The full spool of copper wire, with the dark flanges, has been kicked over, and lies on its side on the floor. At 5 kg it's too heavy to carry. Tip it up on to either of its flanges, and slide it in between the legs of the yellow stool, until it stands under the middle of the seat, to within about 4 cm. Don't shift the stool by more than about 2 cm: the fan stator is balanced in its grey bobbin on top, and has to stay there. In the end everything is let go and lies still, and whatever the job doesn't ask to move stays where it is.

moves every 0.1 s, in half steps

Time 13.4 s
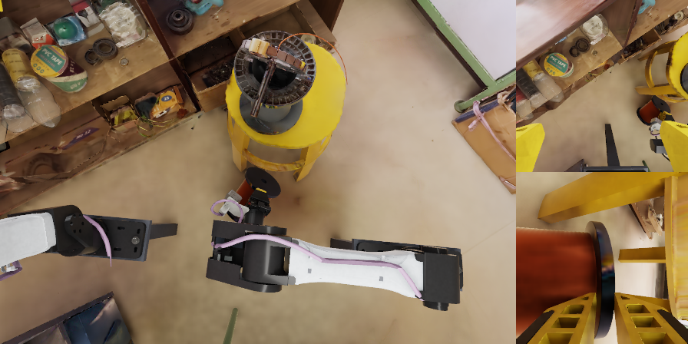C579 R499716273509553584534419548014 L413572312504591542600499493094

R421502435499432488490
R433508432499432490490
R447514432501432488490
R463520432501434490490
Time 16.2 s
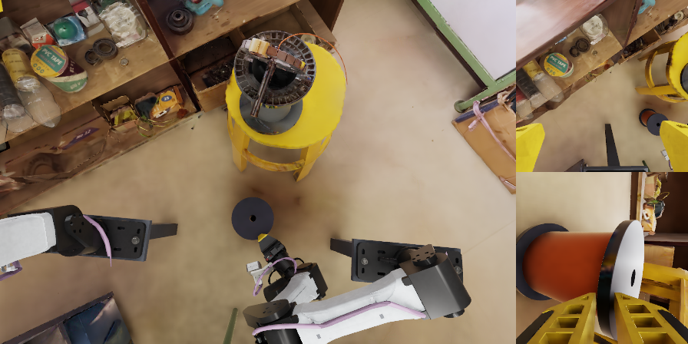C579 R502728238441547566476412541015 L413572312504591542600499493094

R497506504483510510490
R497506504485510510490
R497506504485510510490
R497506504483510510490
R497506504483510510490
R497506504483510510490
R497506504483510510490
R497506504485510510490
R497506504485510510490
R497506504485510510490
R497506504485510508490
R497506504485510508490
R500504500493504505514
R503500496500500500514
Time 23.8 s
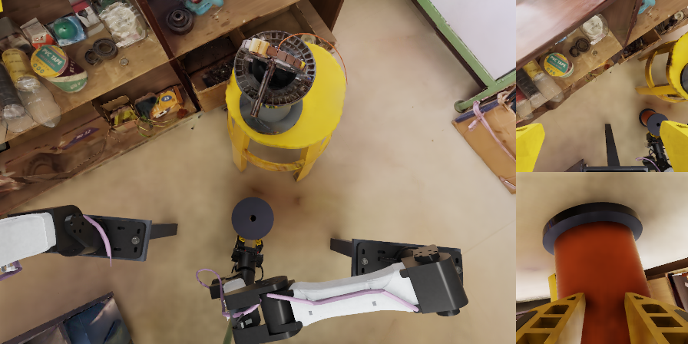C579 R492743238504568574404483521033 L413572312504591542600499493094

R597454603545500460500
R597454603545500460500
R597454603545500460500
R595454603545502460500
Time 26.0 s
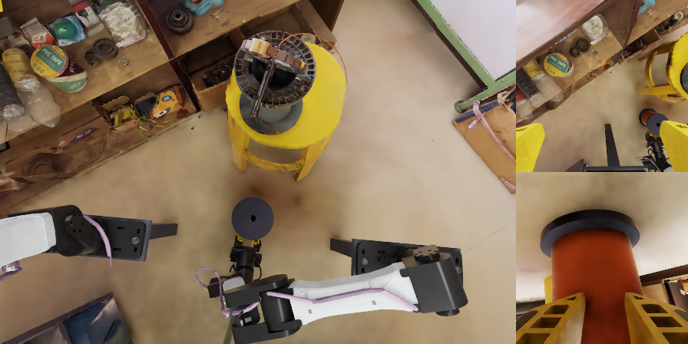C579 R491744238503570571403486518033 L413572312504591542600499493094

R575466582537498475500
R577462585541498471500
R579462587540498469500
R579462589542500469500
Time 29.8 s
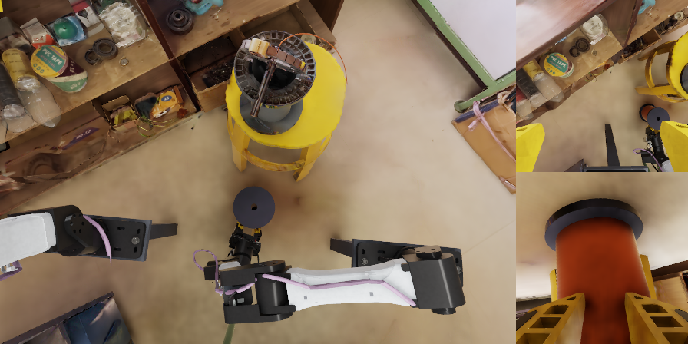C579 R492741248512569571405486529033 L413572312504591542600499493094

R591460604546502466500
R594460607546502466500
R594460605546502466500
R593460603546502466500
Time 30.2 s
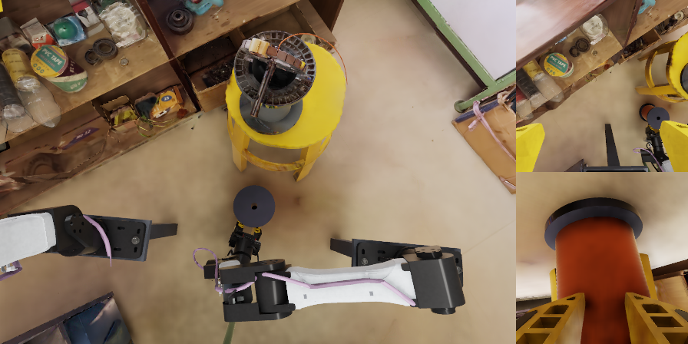C579 R492741249512569571406486530033 L413572312504591542600499493094

R594460607546502464500
R594460605546502464500
R593462603544502464500
R593462603544502464500
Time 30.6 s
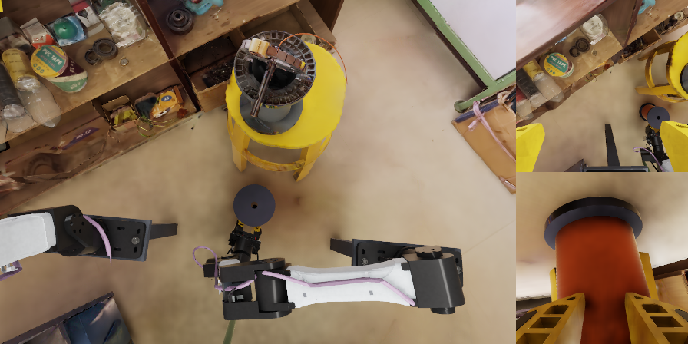C579 R492741249513569571406486531033 L413572312504591542600499493094

R596460605546502464500
R595462603544502464500
R595462603544502464500
R596462605546502464500
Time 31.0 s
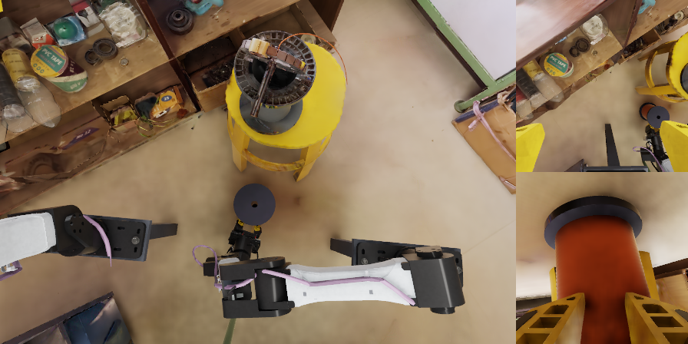C579 R492741250513569571406486531033 L413572312504591542600499493094

R595462603544502464500
R595462603544502464500
R598462605544502464500
R597462603544502464500
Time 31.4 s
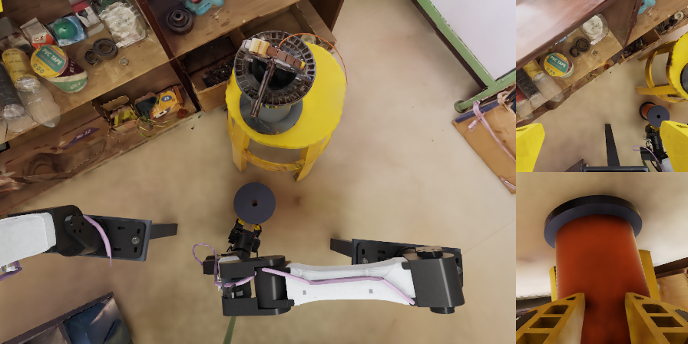C579 R492741251514569571406485532033 L413572312504591542600499493094

R597462601544502464500
R598462605544502464500
R597462603544502464500
R597462601544502464500
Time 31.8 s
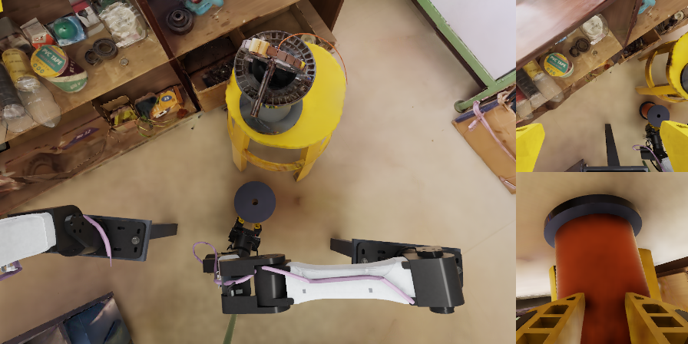C579 R492740252514568572407485532033 L413572312504591542600499493094

R597462603544502464500
R597462601544502464500
R597462599544502464500
R599462603544502464500
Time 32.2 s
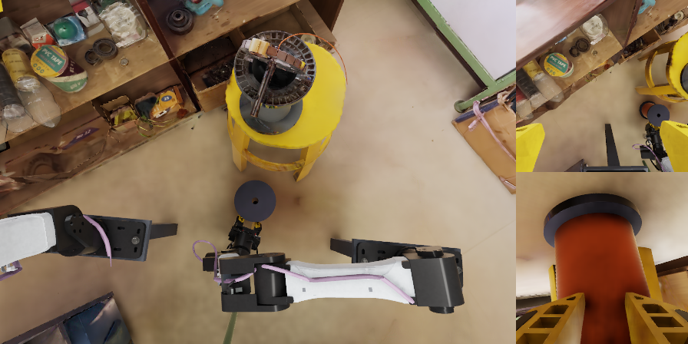C579 R492740253515568572407485533033 L413572312504591542600499493094

R599462601544502464500
R599462599544502464500
R599462601544502464500
R599462601544502464500
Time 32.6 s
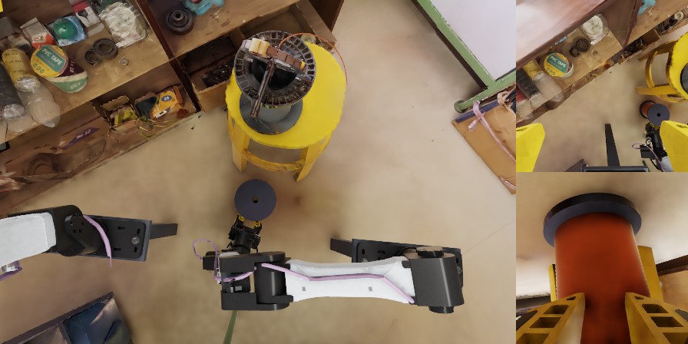C579 R492740254515568572407485533033 L413572312504591542600499493094

R599462599544502464500
R599462601544502464500
R599462601544502464500
R599462599544502464500
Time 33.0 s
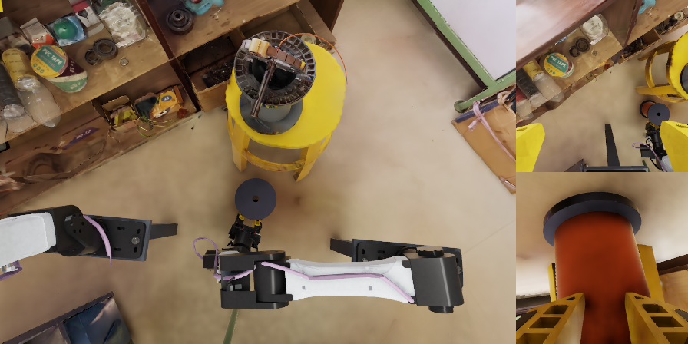C579 R493740255515568572407485534033 L413572312504591542600499493094

R599462601544502464500
R599462599544502464500
R599460603544504464500
R599462601544504464500
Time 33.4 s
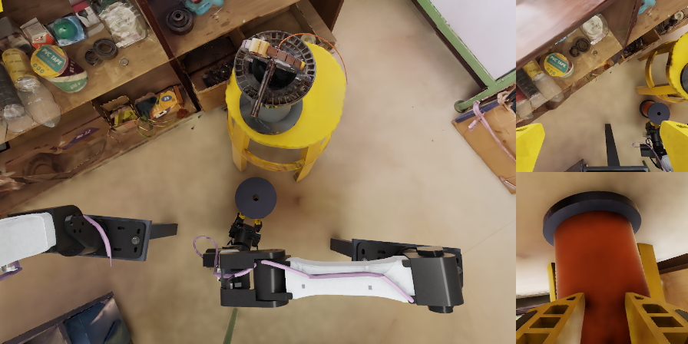C579 R493740256515567572407485534033 L413572312504591542600499493094

R599462599544502464500
R599460601544502464500
R601462598544502464500
R583478583535502470500
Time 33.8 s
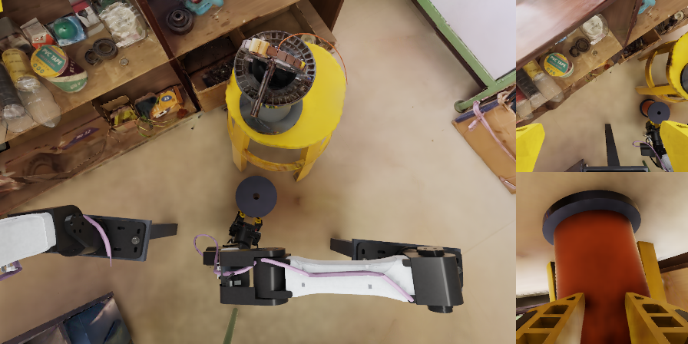C579 R493740257516567573407484534033 L413572312504591542600499493094

R571492568527504476500
R566498562524504479500
R563508555520502479500
R556514547518502484500
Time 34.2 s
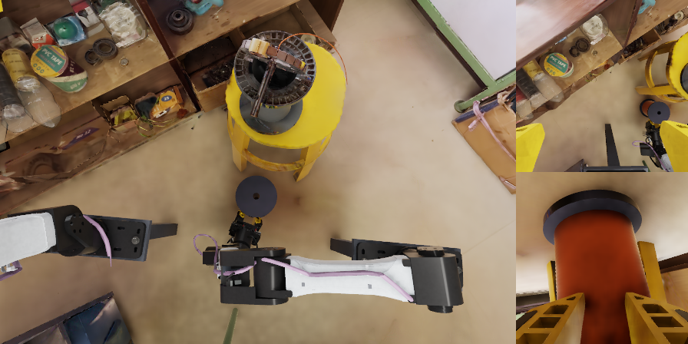C579 R493740257517567573407486534033 L413572312504591542600499493094

R552520542514502486500
R549524538513502488500
R547524535511502491500
R544524531511502491500
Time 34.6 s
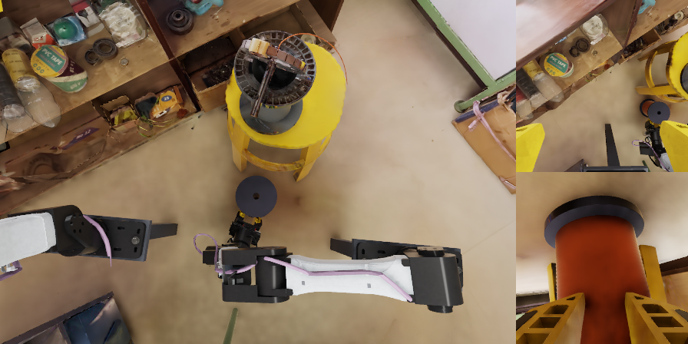C579 R493742257517567572407487534033 L413572312504591542600499493094

R540522527509502493500
R537524524509502493500
R535522520507500495500
R535522520507500495500
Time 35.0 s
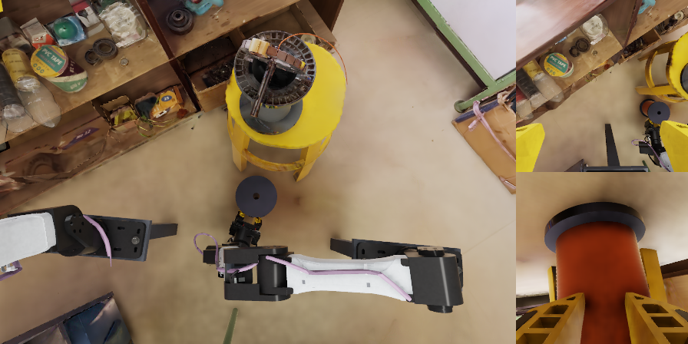C579 R493743257517568572407487535033 L413572312504591542600499493094

R535516520507500495500
R535516520507500495500
R535516520507500495500
R535516520507500495500
R535516520507500495500
R535514520507500493500
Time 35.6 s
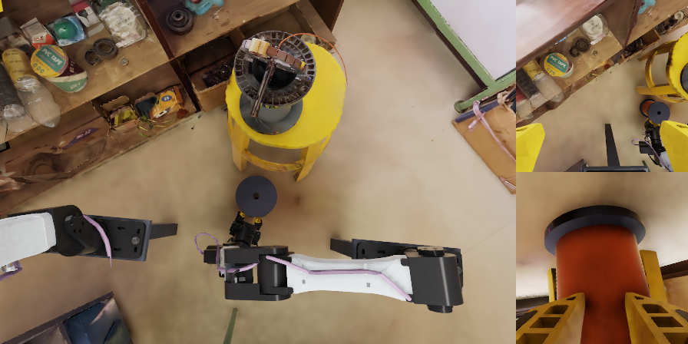C579 R493744257516568571407486534033 L413572312504591542600499493094

R535510520509502493500
R535506520509502491500
R535506520507502491500
R533504520507502491500
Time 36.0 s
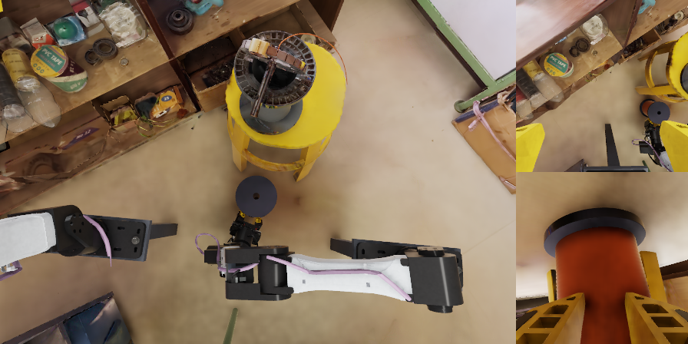C579 R493745257516568572407486534033 L413572312504591542600499493094

R535504520507502491500
R535504520507502491500
R535504520507502491500
R535504520507502491500
R533504520507502491500
R533504520507502491500
R535490526510502485500
R538478532514502480500
R556466547519502473500
R574454561526504467500
R583446570530504462500
R595436581533506458500
R599434583535506455500
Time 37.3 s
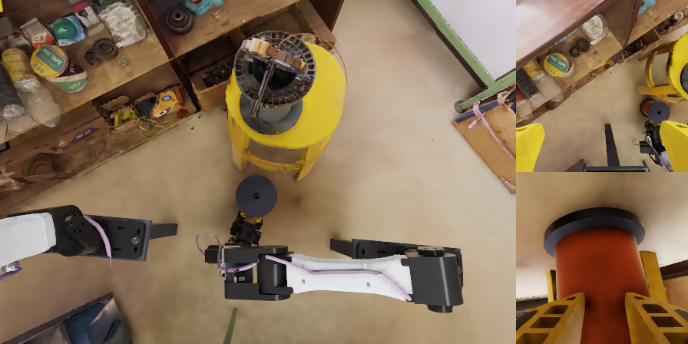C579 R493744258515568571407485534033 L413572312504591542600499493094

R601432584537506453500
R601434580537504453500
R598436575535502453500
R600440572535502453500
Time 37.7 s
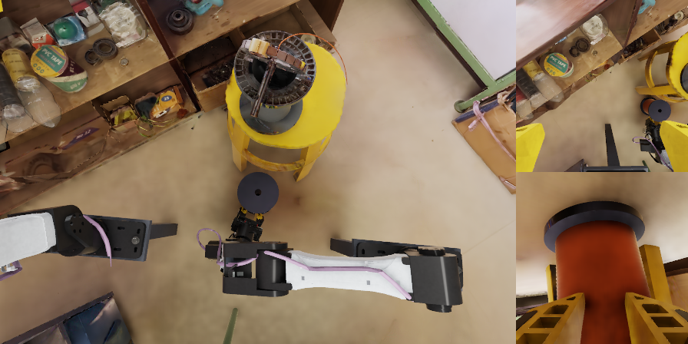C579 R495743260517567572407486535033 L413572312504591542600499493094

R598440573534502451500
R600440574534504451500
R600440576534504451500
R602440578532504452500
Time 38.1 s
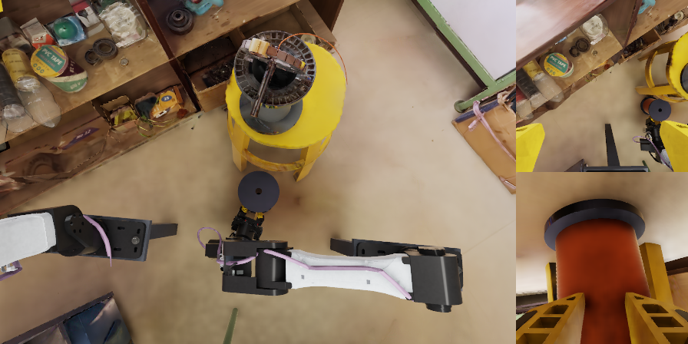C579 R495742261518567572407487535033 L413572312504591542600499493094

R603440580532504450500
R605442580532504450500
R602444578530504450500
R602444576530504450500
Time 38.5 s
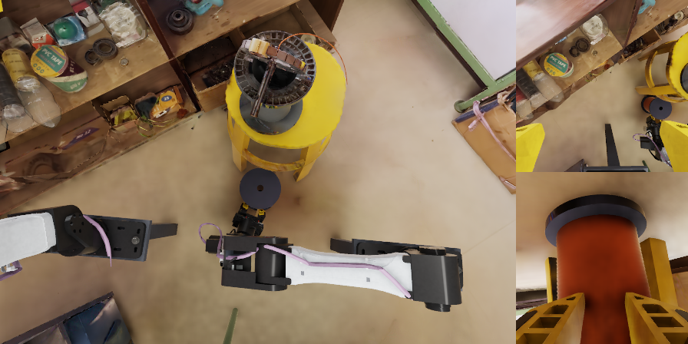C579 R496742264521565573407489536033 L413572312504591542600499493094

R602446572528504452500
R602448572528504452500
R602448572528506452500
R602450572528506452500
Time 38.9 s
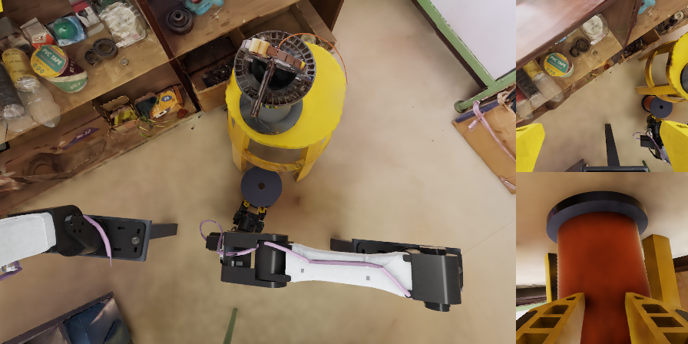C579 R497741266522565573407491536033 L413572312504591542600499493094

R602450572527508454500
R601450570527508454500
R601452570527508456500
R601452568527508456500
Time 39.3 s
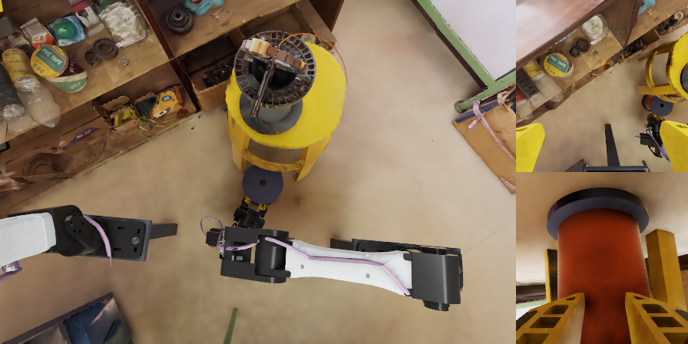C579 R498740268525564573408492538033 L413572312504591542600499493094

R601454566525508457500
R601454566525510459500
R599456566525510459500
R599456566525510459500
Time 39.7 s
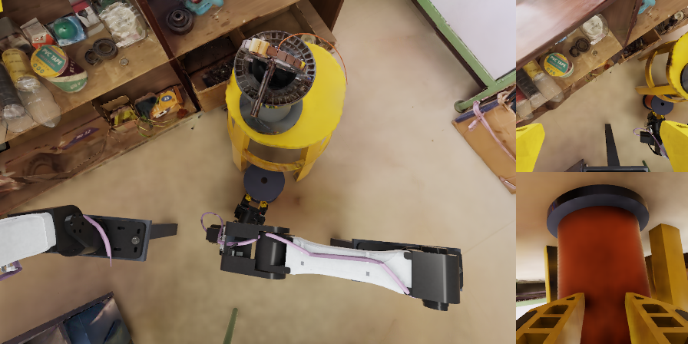C579 R499740271527563573409492540033 L413572312504591542600499493094

R599456566525510461500
R601458564525510461500
R500500500500500500500
R500500500
R497500492
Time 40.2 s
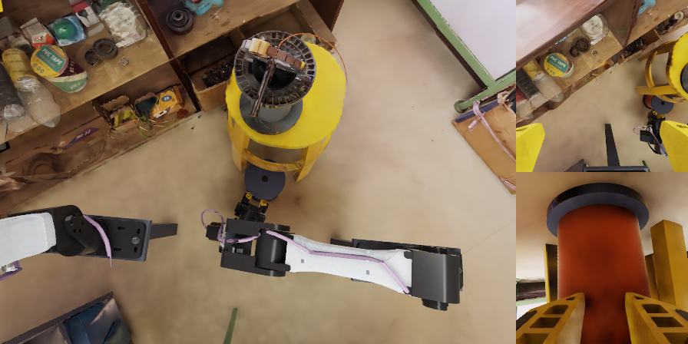C579 R500739272527562573409492541033 L413572312504591542600499493094

R501500494
R501524494496500499500
R499550494490498501500
R520532512495500495500
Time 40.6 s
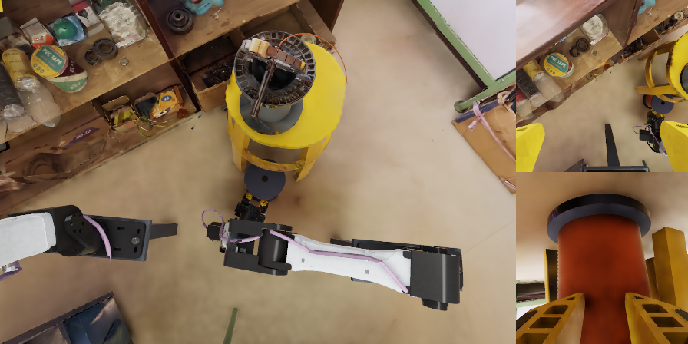C579 R500743272527563573409493540033 L413572312504591542600499493094

R540502529504502487500
R556472544512504480500
R570456558519508475500
R578450563523508471500
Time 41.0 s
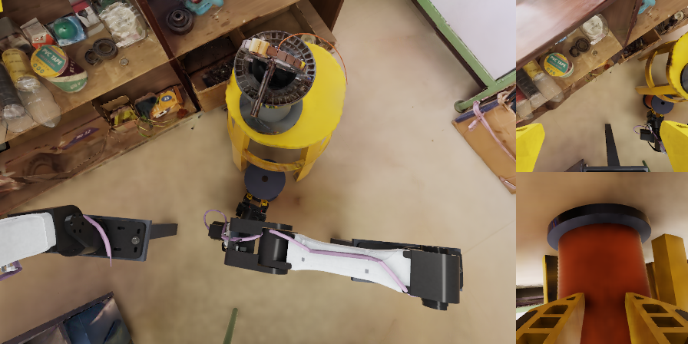C579 R500744272525565572408492539033 L413572312504591542600499493094

R585444568526510467500
R587442570528510464500
R587442568530508462500
R587442566530506462500
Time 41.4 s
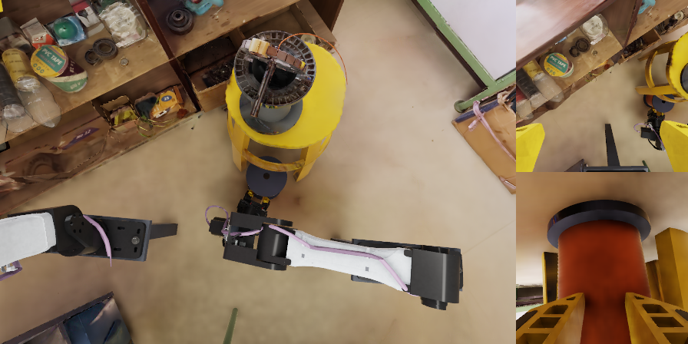C579 R501743274527565571409492541033 L413572312504591542600499493094

R584442562530504462500
R584442562532504462500
R585442566534504462500
R583442568534502464500
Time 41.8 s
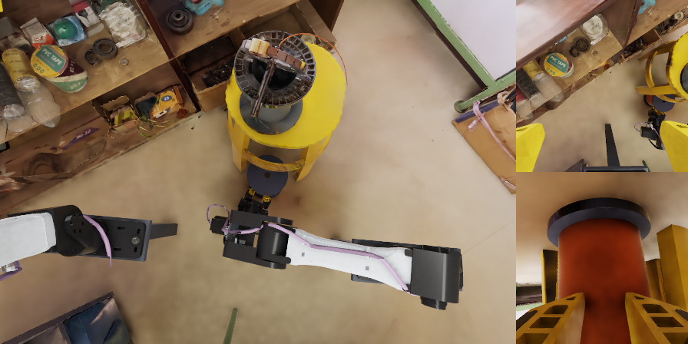C579 R502743275527564572409492540033 L413572312504591542600499493094

R583440570536502463500
R579440573538502465500
R578440575538502465500
R574440576540502467500
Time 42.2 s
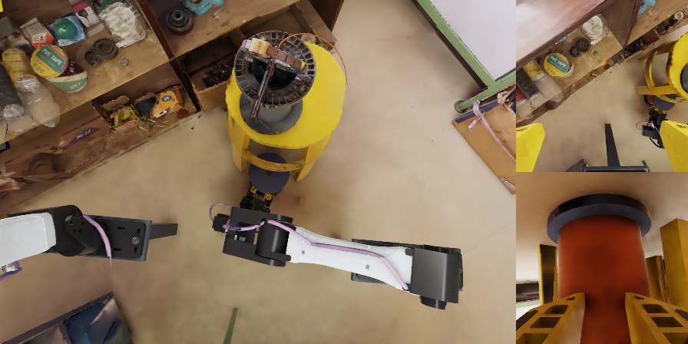C579 R503742277526562574408493539033 L413572312504591542600499493094

R572440576540502469500
R568438574541502471500
R500500500500500500500
R500500500500500500500
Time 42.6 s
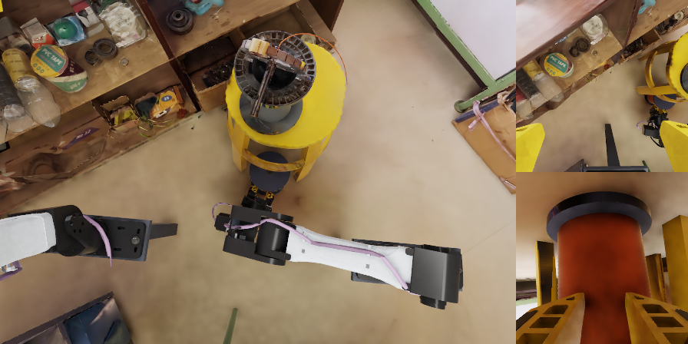C579 R504742278525561575407493537033 L413572312504591542600499493094

R503502494
R505502493
R507498505511494495500
R510494517521488493500
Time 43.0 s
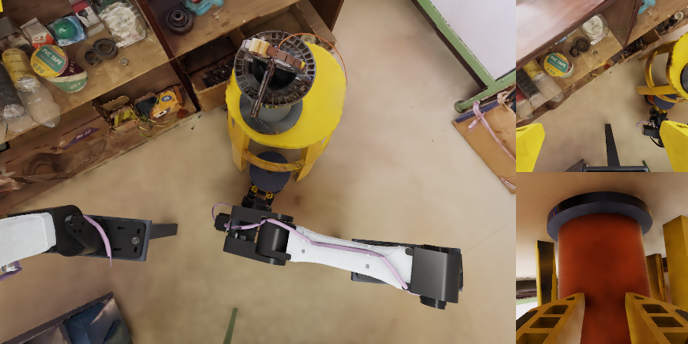C579 R504742278525560576407494536033 L413572312504591542600499493094

R510472535529492492500
R509450553535498494500
R510436563537504493500
R509422573543508493500
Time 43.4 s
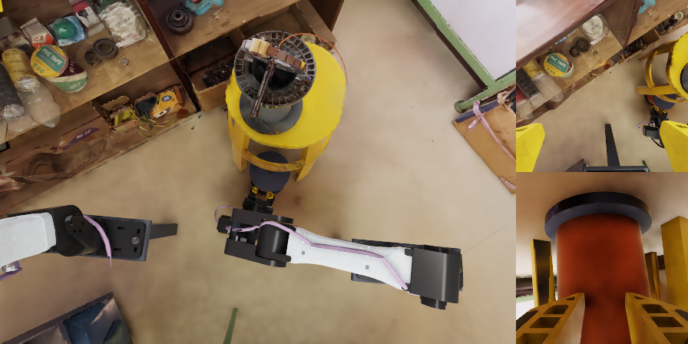C579 R505742278523558578406493533033 L413572312504591542600499493094

R510418577543508493500
R512416581545508490500
R506414580545506490500
R504416578545506492500
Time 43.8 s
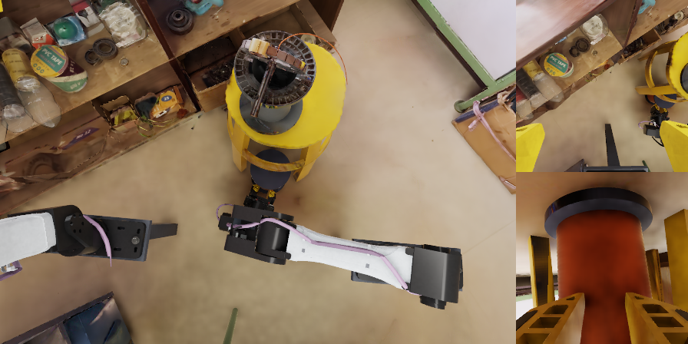C579 R506742280523557579406492533033 L413572312504591542600499493094

R506416578545506492500
R504416580545506492500
R504414580545506492500
R504416582545506492500
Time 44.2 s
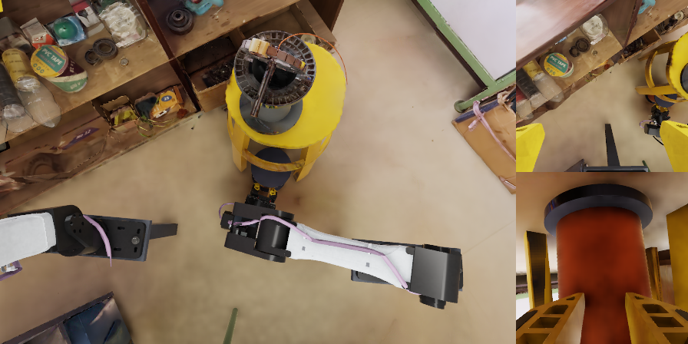C579 R507741282521556580405492531033 L413572312504591542600499493094

R502416580546508494500
R502418578546508496500
R500418579544508499500
R497418577544508499500
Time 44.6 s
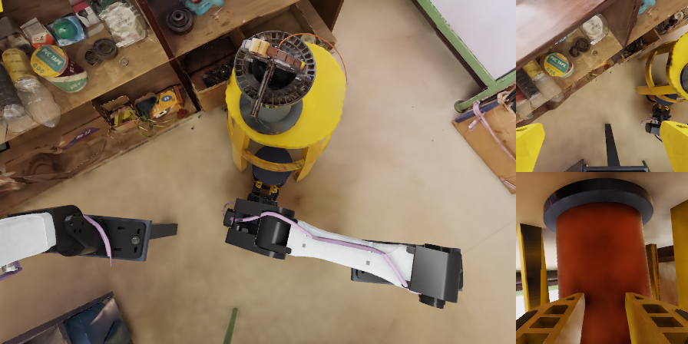C579 R508740284520554582404493528033 L413572312504591542600499493094

R496418579544510499500
R494418579544512501500
R494418579545512503500
R491418578543514505500
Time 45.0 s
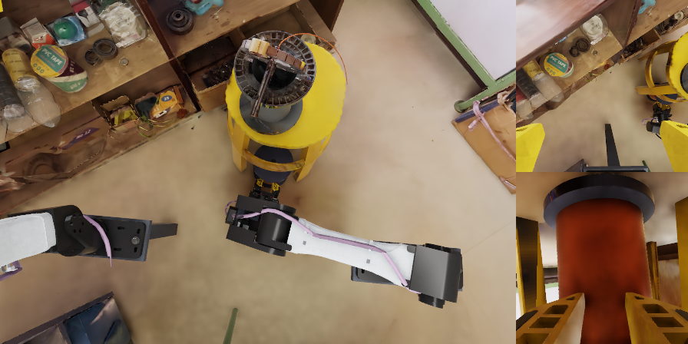C579 R509740285519553583404493527033 L413572312504591542600499493094

R500500500500500500500
R500500500
hold
R500498504
R492482517510502503500
R486468532521502505500
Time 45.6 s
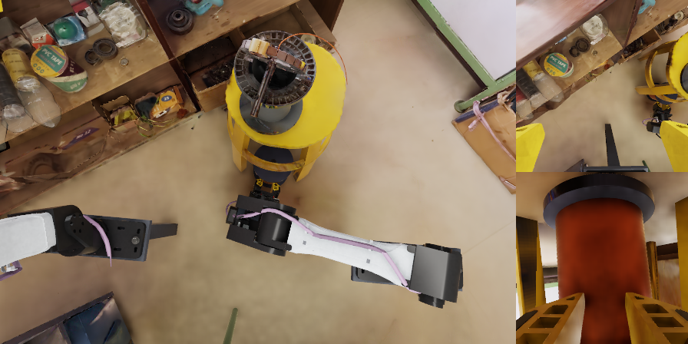C579 R509740285519552583404493526033 L413572312504591542600499493094

R479452545527504507500
R475438558533508510500
R473432562535512510500
R470426566540514511500
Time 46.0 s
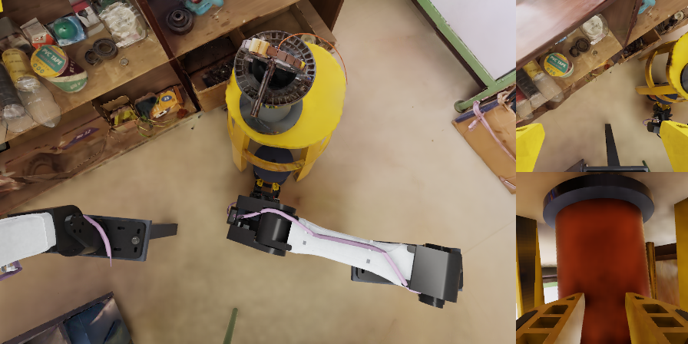C579 R509740285518552583403494524033 L413572312504591542600499493094

R470422570540516511500
R469418574542516513500
R469416576544516513500
R467416579544516515500
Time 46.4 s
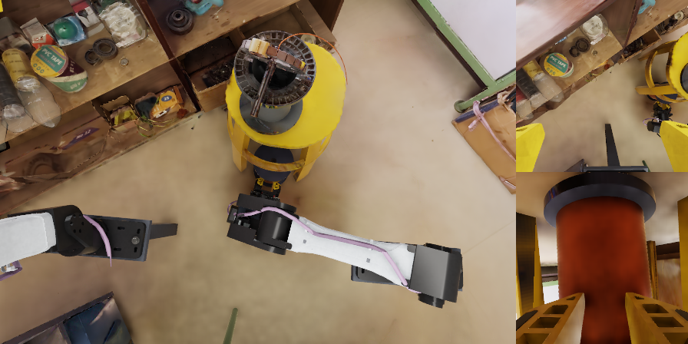C579 R509739287518551584403494525033 L413572312504591542600499493094

R465416577542516517500
R465416577542516517500
R465418577543514519500
R465418577543516519500
